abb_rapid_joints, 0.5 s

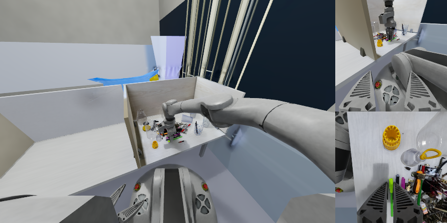R joints 9 4 -115 -43 18 -23 64, 420 1 15, 3 -5 -100, 92 38 0, 17. L joints 150 11 -17 -129 -5 -11 -29, 51 202 51, 74 -42 -53, -50 -87 0, 119. Base. Camera -121 28 657, 84 0 -54, 0 -100 0
T_ROB_R: MoveAbsJ [9.1,3.6,-115.1,-42.9,18.1,-23.2,64.5], vmax, fine, tool0;
T_ROB_R: g_MoveTo 16.8;
T_ROB_L: MoveAbsJ [150.1,10.7,-17.0,-129.0,-4.7,-11.4,-29.1], vmax, fine, tool0;
T_ROB_L: g_MoveTo 118.8;
Set_base [0.0,0.0,0.0];

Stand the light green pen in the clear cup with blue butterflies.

T_ROB_R: MoveAbsJ [9.0,4.0,-115.3,-42.0,18.1,-22.8,64.4], vmax, fine, tool0;
T_ROB_L: g_MoveTo 118.7;
Set_base [-0.1,-0.2,0.0];
